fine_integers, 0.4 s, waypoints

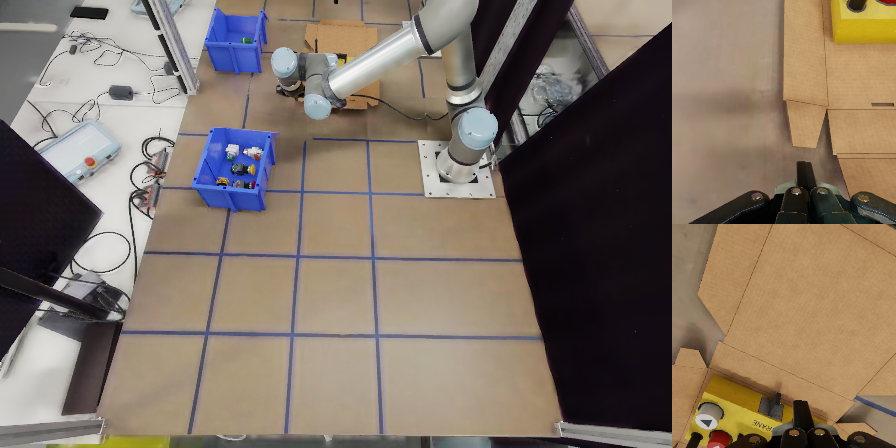R 446 -346 180, -7 36 -93, -91 -41 -9, 0. L 590 108 81, -3 -49 -87, -100 4 1, 0. Camera 465 1133 1020, -3 -46 -89, -100 -1 3
44626,-34568,18030,-24029,15188,3677,0,58957,10767,8094,18830,-19643,4933,42

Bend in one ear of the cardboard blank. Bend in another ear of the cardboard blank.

31443,-29358,10340,-20404,18513,4721,8,58969,10757,8117,18816,-19655,4934,0
